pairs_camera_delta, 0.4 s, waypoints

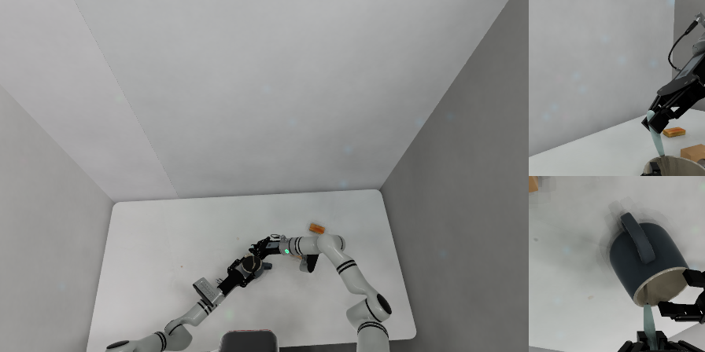R -40 265 1191, -77 18 62, -40 61 -68, 12. L -61 331 1197, 67 -53 52, 73 59 -34, 54. Camera 1303, 0 -49 -87

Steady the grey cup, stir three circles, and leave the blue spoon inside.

R: position x=-6 y=-6 z=+9 rotation rx=-5.5 ry=+2.0 rz=+2.0 grip=-12 | L: position x=-2 y=+3 z=+3 rotation rx=-0.6 ry=-0.6 rz=+0.4 grip=+1
